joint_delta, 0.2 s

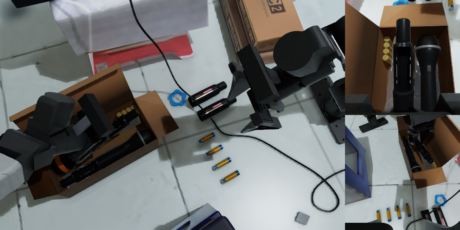R joints 0 72 71 -42 -1 0, 70 -149 226, 15 72 -67, 98 -22 -1, 74. L joints 17 97 66 -29 13 31, 219 159 76, 12 -54 -84, -99 -6 -10, 28. Camera -61 83 813, 31 -18 -93, -49 -87 0

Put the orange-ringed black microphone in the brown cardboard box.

L467585567435423501472
